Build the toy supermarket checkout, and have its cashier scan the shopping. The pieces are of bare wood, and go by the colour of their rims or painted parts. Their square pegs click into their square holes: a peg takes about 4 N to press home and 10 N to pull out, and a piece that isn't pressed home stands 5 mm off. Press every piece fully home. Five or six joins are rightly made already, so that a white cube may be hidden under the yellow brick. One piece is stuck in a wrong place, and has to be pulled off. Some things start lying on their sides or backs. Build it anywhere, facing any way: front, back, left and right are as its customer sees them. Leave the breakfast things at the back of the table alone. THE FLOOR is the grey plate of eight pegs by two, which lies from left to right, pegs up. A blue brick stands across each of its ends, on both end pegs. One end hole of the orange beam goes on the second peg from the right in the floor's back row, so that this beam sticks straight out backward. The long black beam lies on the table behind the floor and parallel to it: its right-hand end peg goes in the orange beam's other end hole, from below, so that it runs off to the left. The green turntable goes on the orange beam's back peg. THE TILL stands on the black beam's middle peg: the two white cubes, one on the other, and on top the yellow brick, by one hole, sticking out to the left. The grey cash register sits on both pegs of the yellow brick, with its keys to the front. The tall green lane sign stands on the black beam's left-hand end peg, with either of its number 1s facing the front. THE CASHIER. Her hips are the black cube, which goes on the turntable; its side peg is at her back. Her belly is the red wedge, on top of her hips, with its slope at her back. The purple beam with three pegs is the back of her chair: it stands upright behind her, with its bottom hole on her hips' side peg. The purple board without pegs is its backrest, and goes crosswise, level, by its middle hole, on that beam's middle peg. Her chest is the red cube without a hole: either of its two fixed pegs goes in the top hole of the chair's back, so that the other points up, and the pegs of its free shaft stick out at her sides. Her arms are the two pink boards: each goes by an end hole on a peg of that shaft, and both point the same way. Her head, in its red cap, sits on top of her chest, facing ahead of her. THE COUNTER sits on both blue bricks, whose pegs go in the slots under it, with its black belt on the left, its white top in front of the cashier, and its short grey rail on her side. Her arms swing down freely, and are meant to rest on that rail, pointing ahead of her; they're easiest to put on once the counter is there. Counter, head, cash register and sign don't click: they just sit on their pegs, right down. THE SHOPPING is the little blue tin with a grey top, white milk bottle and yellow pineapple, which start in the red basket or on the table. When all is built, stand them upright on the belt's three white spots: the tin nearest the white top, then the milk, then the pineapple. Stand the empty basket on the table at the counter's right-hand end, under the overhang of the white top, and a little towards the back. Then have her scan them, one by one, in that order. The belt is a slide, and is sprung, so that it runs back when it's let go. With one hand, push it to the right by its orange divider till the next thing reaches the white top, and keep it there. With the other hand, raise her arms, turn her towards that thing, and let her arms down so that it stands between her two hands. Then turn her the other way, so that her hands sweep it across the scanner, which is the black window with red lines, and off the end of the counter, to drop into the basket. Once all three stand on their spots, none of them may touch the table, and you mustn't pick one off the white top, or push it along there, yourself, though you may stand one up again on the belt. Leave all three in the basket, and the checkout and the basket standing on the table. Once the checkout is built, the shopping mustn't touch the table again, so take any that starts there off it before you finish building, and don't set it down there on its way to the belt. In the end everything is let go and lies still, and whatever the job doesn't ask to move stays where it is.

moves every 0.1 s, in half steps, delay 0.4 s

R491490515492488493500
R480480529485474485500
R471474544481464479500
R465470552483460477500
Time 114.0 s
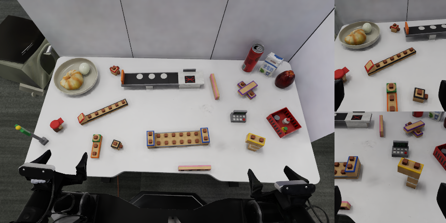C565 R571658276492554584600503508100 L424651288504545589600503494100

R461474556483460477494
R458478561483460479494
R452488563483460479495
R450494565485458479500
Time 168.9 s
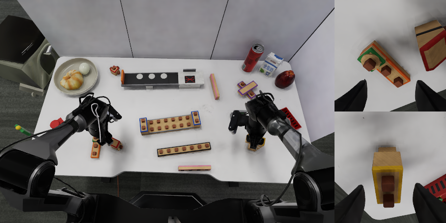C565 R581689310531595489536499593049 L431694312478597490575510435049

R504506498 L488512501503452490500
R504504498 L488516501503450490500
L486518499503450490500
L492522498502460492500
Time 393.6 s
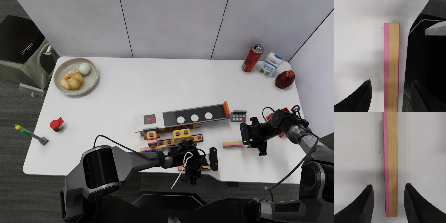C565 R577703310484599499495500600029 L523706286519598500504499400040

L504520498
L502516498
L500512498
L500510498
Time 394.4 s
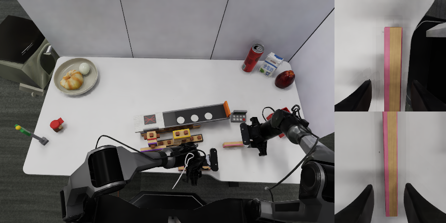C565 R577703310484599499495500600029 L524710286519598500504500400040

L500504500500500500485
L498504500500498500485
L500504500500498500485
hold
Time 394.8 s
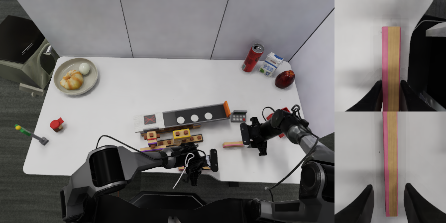C565 R577703310484599499495500600029 L524711286519598500503499400015

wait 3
R500468530510500499500 L500478500
R502438560520500499500 L500456500
R490424571524500503493 L498460500
R480426563520500505493 L500462500
R467430554517500509500 L502470500
R472454534510502507500 L502474502
R460458527509502511495 L504474502
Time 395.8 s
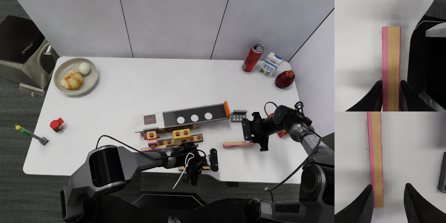C565 R578697316484599506495493600028 L524710286519598500504499400015

R446456527509504517495 L504474502
R434446534509504521500 L502478500
R422450531508504526495 L500488500
R413458523504504526500 L500496500
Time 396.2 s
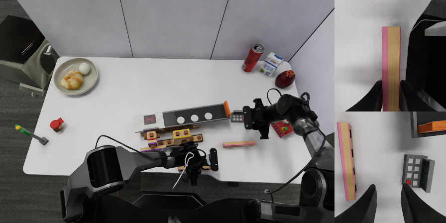C565 R575688324482597516495483598022 L524709286519598499504499400015

R407466518500504528500
R404474510496504530500
R402480504492504531500
R402486500488504531500
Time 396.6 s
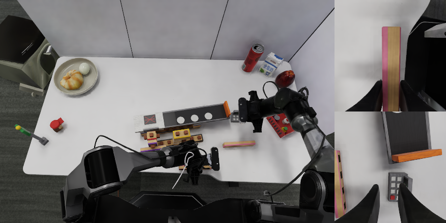C565 R566680330473594521499478598016 L524706286520598500504499400015

R430492500489504521500
R432496494487504521494
R423500489485504523494
R409500486482506527500
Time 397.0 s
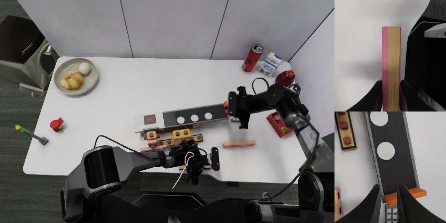C565 R551676331460589521504479598015 L524705286520598500504499400015

R403502480478506529500
R404504474476508528500
R410506473476508526500
R412512469471508524492
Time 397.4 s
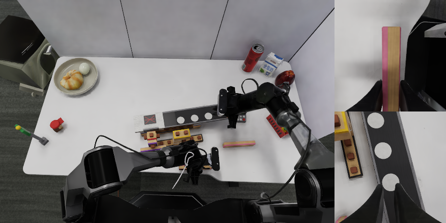C565 R540675330450585517508485599009 L524705286519598500504499400015

R414516465469508524492
R424518467471508520500
R426520462469510518500
R423522459467512516500
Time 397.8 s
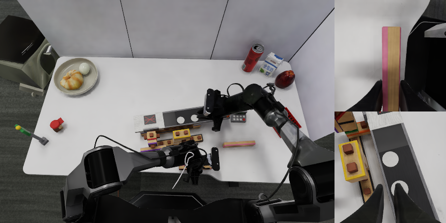C565 R527674327440579510512497599008 L524705286519598500504499400015

R436520464471512514500
R444520465473510512500
R450520467473510510500
R452522467472510508500
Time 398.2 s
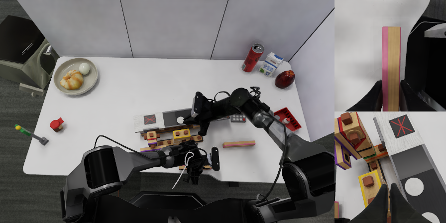C565 R514676321432573501515513598000 L524705286520598500503499400015

R456522467474510508500
R470518476482508505500 L499500482
R483514487490504503500 L498500464
R494510494494502500500 L484490471
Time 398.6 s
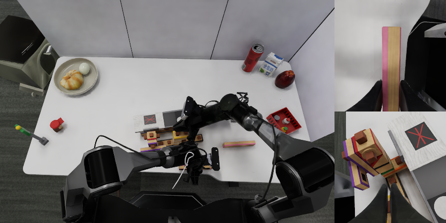C565 R503678315426567493519530594000 L524705286520598500503499400015

R496510496 L469478486
R496508496 L470464500
R496508496 L476454503
R496506496 L482452505
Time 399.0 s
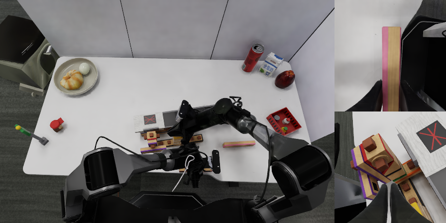C565 R499680312425565490521538590000 L524705283519598500503499400015

R498504498 L486450505
L504456494
L517462481
L527464482
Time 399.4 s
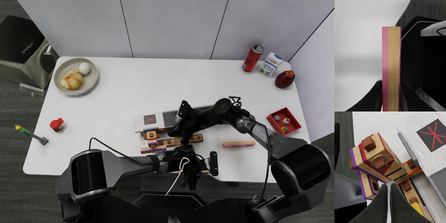C565 R499680312425565490521539590000 L522700281521598500502499400015

L531464488
L533478510
L532496528
L530496534
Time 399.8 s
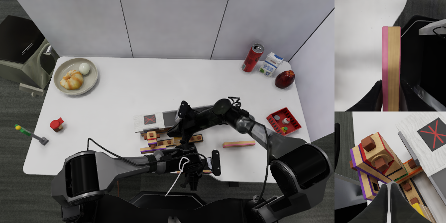C565 R499681311425565490521539589000 L522692280519598500503499400015

L526488536
L526480524
L523478513
L520482503
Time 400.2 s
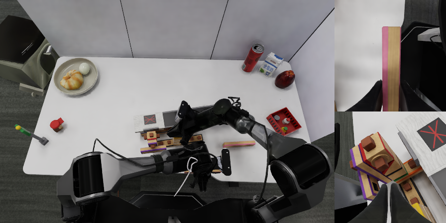C565 R499681311425565490521539589000 L529686281521598500503500400015

L510494499
L498496498
L490498499
L486496501
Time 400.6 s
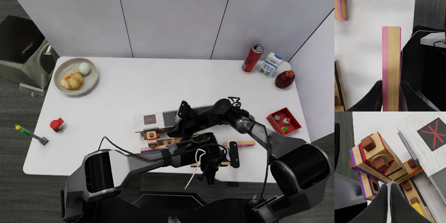C565 R499681311425565490521539589000 L534682285520598501503500400015

L484492501
L482490501
L482490503
L484494505
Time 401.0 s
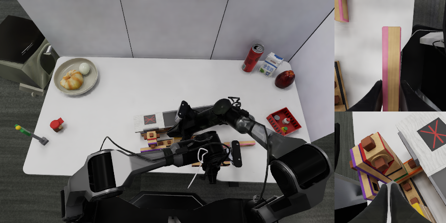C565 R499681311425565490521539589000 L534681285519598500503500400015

L488498505
L490502505
L492502504
L492502504
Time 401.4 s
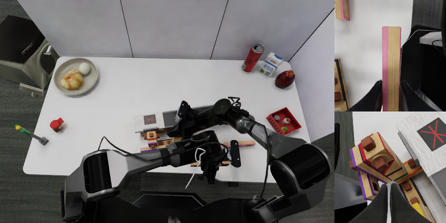C565 R499681311425565490521539589000 L533679284520598501503500400015

L492502504
L494502504
hold
hold
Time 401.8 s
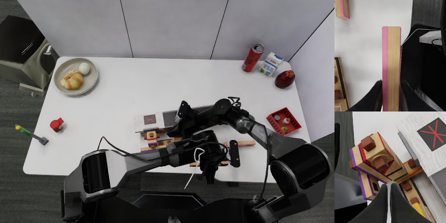C565 R499681311425565490521539589000 L532678284520598500503500400015

hold
hold
L494484496504504496490
L486470493507510492490
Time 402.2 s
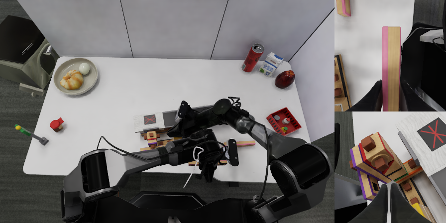C565 R499681311425565490521539589000 L532679285519598500503500400015

L480458495511512487490
L480452499513510483490
L476448505515506481490
L469446510517504481490
L461442516517498481490
L455440523515492479490
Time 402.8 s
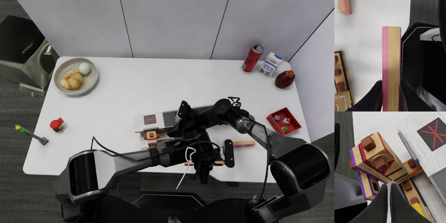C565 R499681311425565490521539589000 L527674284522598502500502400015

L463450524511490481490
L460452529509482481490
L454452533507476480490
L462460528507478482490
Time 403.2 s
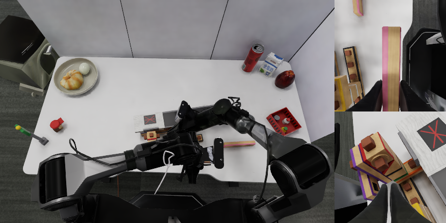C565 R499681311425565490521539589000 L520665285531595508499509400015

L458460531505474482490
L452460535503470482490
L458466531501472484490
L454466533501466482490
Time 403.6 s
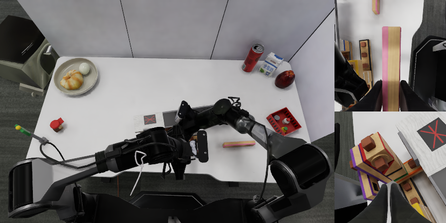C565 R499681311425565490521539589000 L512656289538591515509513401015

L448466535499462480490
L442466538497456478490
L442468538497454478490
L446474535495454480490
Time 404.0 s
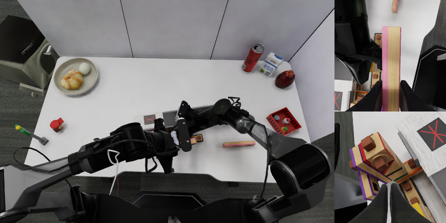C565 R499681311425565490521539589000 L503650293543588522525512404015

L448478533493452480490
L450482533493452482490
L450486531491452483490
L450492531491454485490
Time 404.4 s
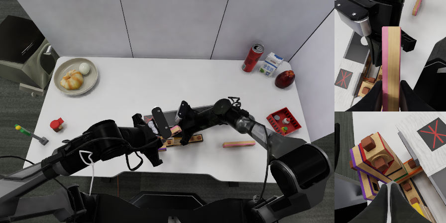C565 R499681311425565490521539589000 L494646297545585529545507411015

L450496529489454485490
L454500527487454487490
L455504525487454487490
L457508525485452489490
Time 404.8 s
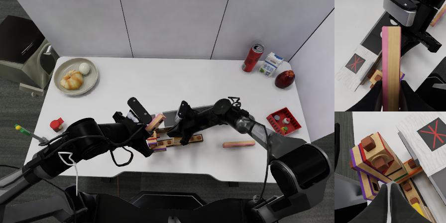C565 R499681311425565490521539589000 L483642302544582538569496428015

L459512525485452491490
L462518526484452493490
L464524530484454495490
L466532532482454497490
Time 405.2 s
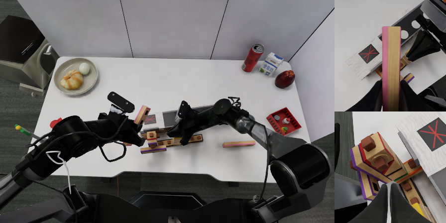C565 R499681311425565490521539589000 L475642306539581543585486449015

L470542534480454499490
L476558538476456505490
L478570539475458510490
L484582537473466514490
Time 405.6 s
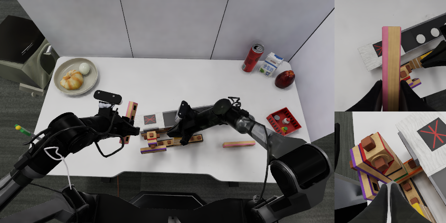C565 R499681311425565490521539589000 L469644310532584545594478474015

L490588535473472518490
L494580528477480517490
L499580522479486519490
L503580518481492521490
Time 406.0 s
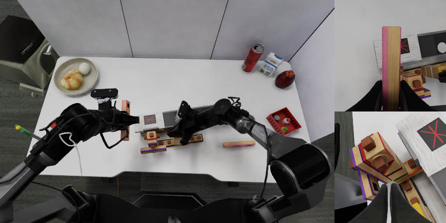C565 R499681311425565490521539589000 L465653316520590539598479500015

L503578516481496521490
L503566514485498517490
L515550511493500510490
L523538509
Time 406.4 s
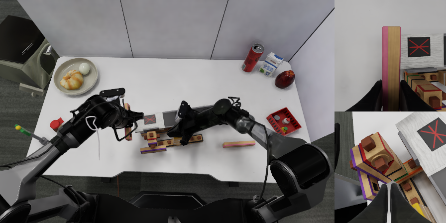C565 R499681311425565490521539589000 L464665319509595529598487512015

L529530508
L523522509
L518520507
L518520507
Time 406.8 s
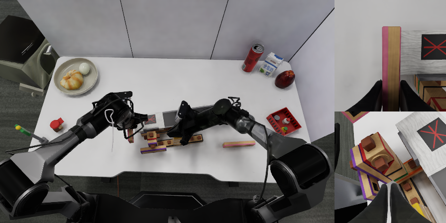C565 R499681311425565490521539589000 L464676320499598519599498515015

L518520507
L520522505
L520520505
L518520505
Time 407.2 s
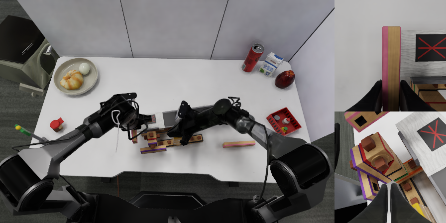C565 R499681311425565490521539589000 L467679321498598519599499515015

L514516505
L510512505
L508510506
L506510506
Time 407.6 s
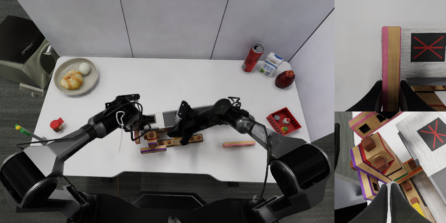C565 R499681311425565490521539589000 L470681321498598519599499515015

L506510506
L504506504
L502504502
hold
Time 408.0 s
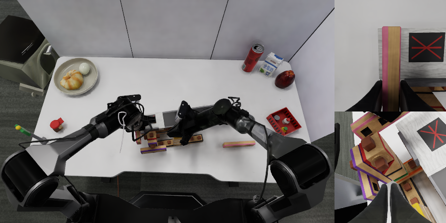C565 R499681311425565490521539589000 L470682321498598519599499515015

hold
hold
hold
R490508499 L506498502
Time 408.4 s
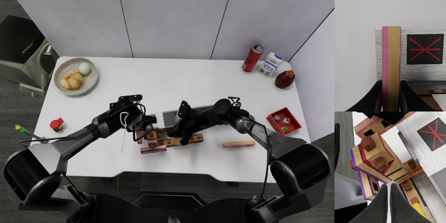C565 R499681311425565490521539589000 L471683322498598520599499515015

R482514497 L512496501498500498490
R476520497 L510496503
R476518499 L508492504
R482514501 L504494502
R490506501 L504494500
R496502502 L504494500
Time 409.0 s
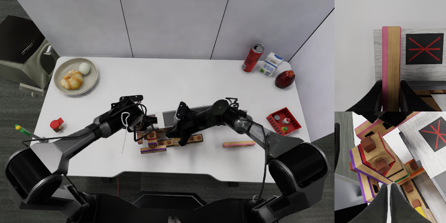C565 R497682311425565489522540589000 L471683322498598520599500515015

R492498502 L502494500
R486498501 L502496500
R488498501
R492496504 L504498498
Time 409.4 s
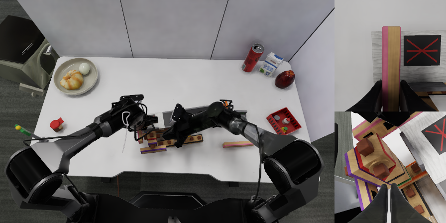C565 R494684310425565489522540589000 L472683322498598520599499515015

R494494508 L506498500
R496494508 L508500500
R496494508 L510500499
R496494506 L510500499500502500490
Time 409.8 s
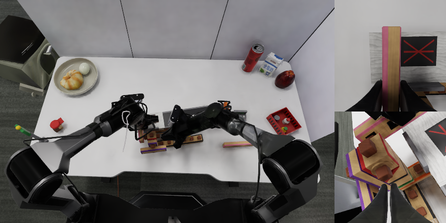C565 R493685309425565488521540589000 L473682322499598520599498515015

R496496504 L512498499
R498498502 L510498501
L506500502
hold
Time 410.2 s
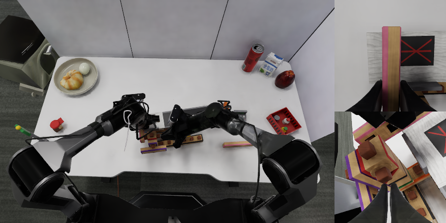C565 R493685310425565489521540589000 L473682322498598520599499514015

hold
hold
L508498502502498496490
L516496501
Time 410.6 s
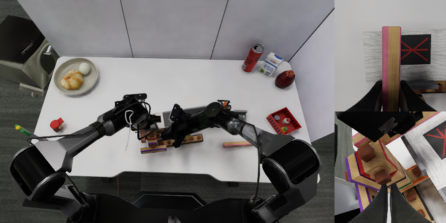C565 R493684310425565489522539589000 L475682322498598520599499514015

R496498498 L520496503504498494490
R492496496502500502500 L524494503504500494490
R488494493 L528492504504500492490
R485492491500498504500 L534492506505498490490
R487492491 L532492506505498490490
R487492489 L532490506505498488490
R487492489 L532492506505498488490
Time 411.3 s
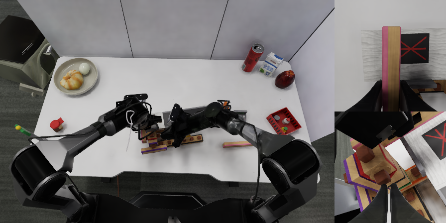C565 R493684311425565490522539589000 L475682322498598519599499514015

R487492489 L532492506507498488490
R487492491 L532492506505498488490
R487492491 L532492506505498488490
R492494493 L524494507505500490490
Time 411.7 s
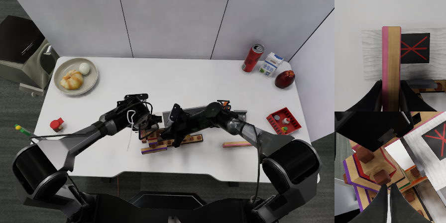C565 R493684311425565490522539590000 L475682322497598519599500514015

R496496494500498502500 L518496505504500494490
R498498496 L512498505504498496490
R502500498500500500500 L508500504504498496490
R504502500 L504500504502500498490
R504502500 L502502504
R504502500 L502502504
R504502500 L502502504
R504502500 L504502504
R504502500 L504502504
R504502500 L502502504
L502502504
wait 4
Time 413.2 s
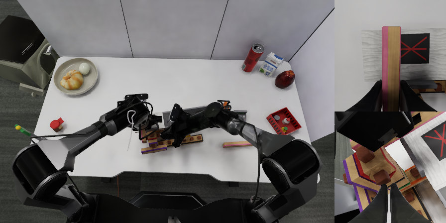C565 R493684311425565491522538590000 L475682322497598519599500514015

hold
hold
hold
R506494500 L498502498500498502515
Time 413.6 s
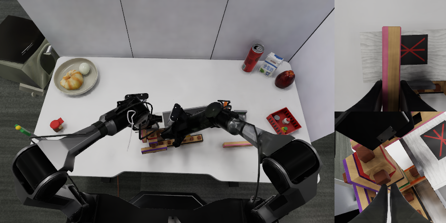C565 R493685311424565491522539590000 L476682323498598520599500513015

R512490499 L500502498500498502515
R520482499 L500500498500498502511
R532476502 L492500493496502506500
R550468503 L488500493496502506500
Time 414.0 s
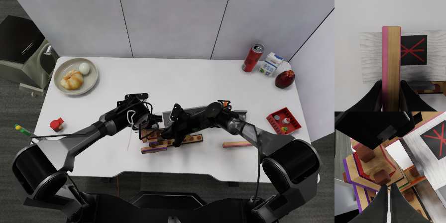C565 R493685311424565491522539590000 L476682323498598520599499513017

R558464502 L490498495496502506500
R548472501 L492498494496502506500
R530486498 L496484492
R516496497 L502470494500502500500
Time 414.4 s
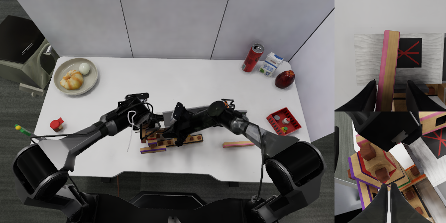C565 R495682311424564490522540589000 L477683323500598522599496515029

R510500499 L504472496
R508500500 L502470496
R508500500 L502466496
R506500500 L502466496
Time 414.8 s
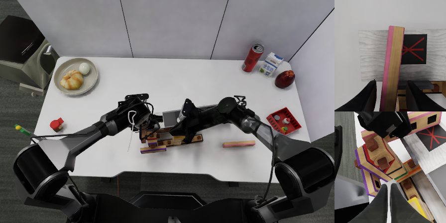C565 R501677312424564490521539589000 L476682322498598520599499515029

L504468498
L504470498
L502472498
L502472496
